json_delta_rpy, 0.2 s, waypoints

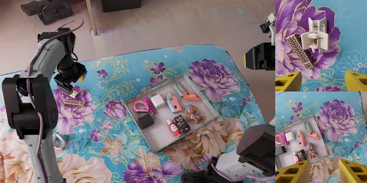R 255 -370 319, 50 15 -85, 0 -99 -17, 36. L 416 189 80, -1 0 -100, 79 -62 -1, 54. Camera -81 19 808, 51 -8 -86, -15 -99 0

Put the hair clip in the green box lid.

{"right": {"position": {"x": 0.1, "y": 0.1, "z": -0.2}}, "left": {"position": {"x": 13.8, "y": 28.7, "z": 2.5}, "rotation": {"roll": 0.1, "pitch": 0.6, "yaw": -0.2}, "grip": 0.59}}
